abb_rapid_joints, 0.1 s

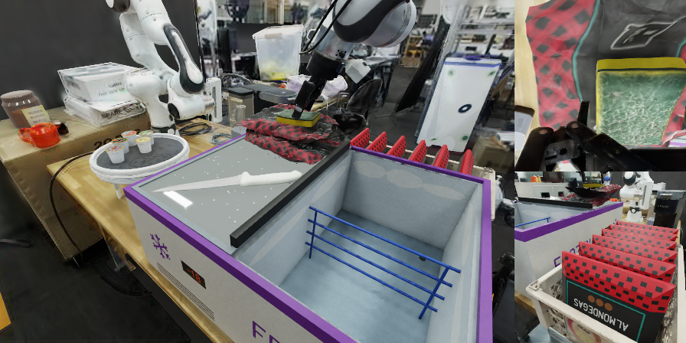R joints 17 19 -11 -101 15 139 -27, 722 104 339, 32 15 -94, -39 92 1, 88. Camera 258 629 553, 68 -53 -50, -62 -78 -1
MoveAbsJ [17.0,18.9,-11.3,-100.6,14.9,138.8,-26.8], vmax, fine, tool0;
g_MoveTo 87.6;

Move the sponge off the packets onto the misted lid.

MoveAbsJ [17.4,20.5,-11.4,-100.2,15.3,141.2,-25.4], vmax, fine, tool0;
